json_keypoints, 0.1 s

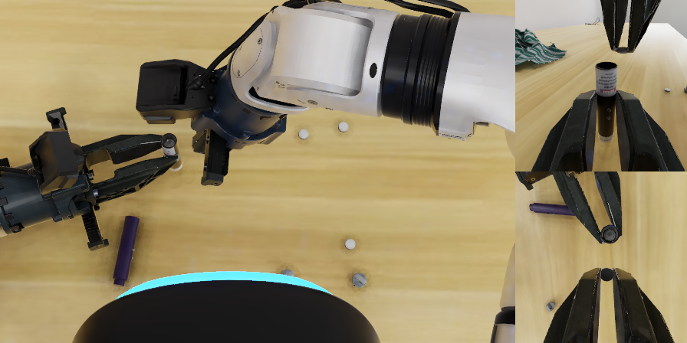R 255 35 104, 1 35 -94, 100 -6 -2, 8. L 256 70 69, 33 -94 1, -94 -33 1, 12. Camera 0 1 842, 30 -1 -95, 1 -100 1
{"right": {"points": [254.0, -7.1, 216.3, 240.9, 35.6, 104.1, 268.5, 34.0, 103.7]}, "left": {"points": [216.3, 183.4, 67.4, 240.8, 64.9, 68.9, 270.6, 75.3, 68.6]}}

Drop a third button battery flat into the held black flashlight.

{"right": {"points": [255.7, 1.9, 220.3, 246.1, 46.7, 108.9, 268.2, 45.3, 108.6]}, "left": {"points": [216.5, 183.5, 67.6, 246.3, 66.9, 68.8, 265.2, 73.4, 68.6]}}
